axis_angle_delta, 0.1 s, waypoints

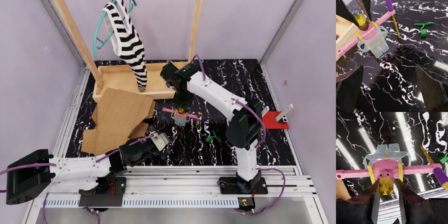R 309 -42 153, 25 -10 -96, -35 -94 0, 28. L 181 21 141, 60 -78 -16, -79 -55 -26, 88. Camera -118 7 853, 51 2 -86, 0 -100 -2

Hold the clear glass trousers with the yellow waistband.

right position: 0.1 0.1 0.8; rotation: 0.01 0.40 0.91 0.8; gripper: 0.9
left position: 0.0 0.0 0.0; rotation: 0.03 0.71 0.70 0.3
